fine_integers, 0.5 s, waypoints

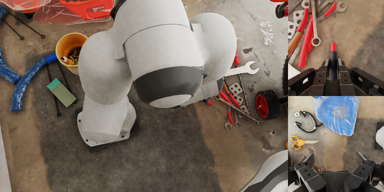R 326 -211 320, -1 -2 -100, -100 0 1, 85. L 327 154 33, 16 -30 -94, -89 -46 0, 16. Camera 16 -5 1072, 10 23 -97, 92 -40 0
32619,-21098,32023,22095,-22046,17,8491,32714,15361,3298,25049,-15168,4417,1627

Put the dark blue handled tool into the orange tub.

32620,-21096,32023,22095,-22046,17,8490,31870,23028,11262,26274,-12420,3147,0
